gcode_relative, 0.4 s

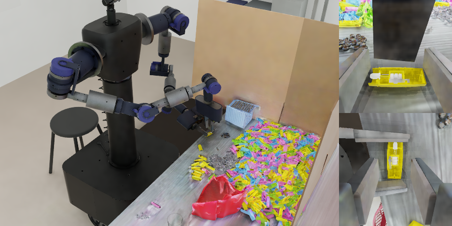R 447 140 57, 3 13 -99, 98 -20 0, 28. L 446 141 23, 95 -20 -24, -20 -98 0, 46. Camera 1207 -1361 1287, -46 68 -56, 83 56 0

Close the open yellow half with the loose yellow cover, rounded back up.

T1 G91 G1 X8.2 Y-42.7 Z6.1 A1.9 B-2.4 C20.9 S32.4
T2 G91 G1 X-0.3 Y-1.4 Z0.0 A0.0 B0.0 C-0.2 S41.1
